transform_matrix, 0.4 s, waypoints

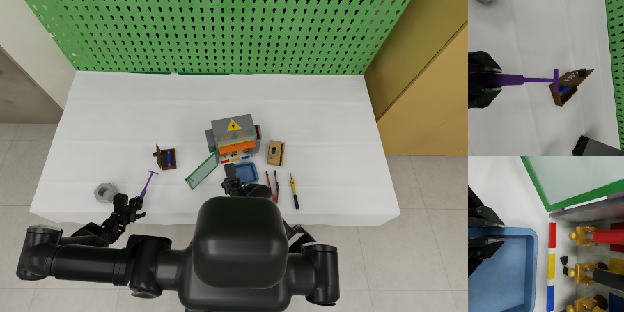R 435 37 30, 62 18 -76, 28 -96 0, 10. L 298 449 76, 75 -18 -64, -24 -97 -1, 18. Camera -21 12 1269, 43 0 -90, 3 -100 1
right matrix: 0.731 0.282 0.621 0.435 0.216 -0.959 0.182 0.037 0.647 0.001 -0.762 0.030; gripper: 0.010
left matrix: 0.618 -0.243 0.748 0.298 -0.163 -0.970 -0.181 0.449 0.769 -0.010 -0.639 0.076; gripper: 0.018

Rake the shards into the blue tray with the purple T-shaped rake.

right matrix: 0.744 0.257 0.617 0.468 0.197 -0.966 0.164 0.041 0.638 0.000 -0.770 0.023; gripper: 0.000
left matrix: 0.589 -0.400 0.702 0.225 -0.261 -0.917 -0.303 0.353 0.765 -0.005 -0.645 0.081; gripper: 0.005
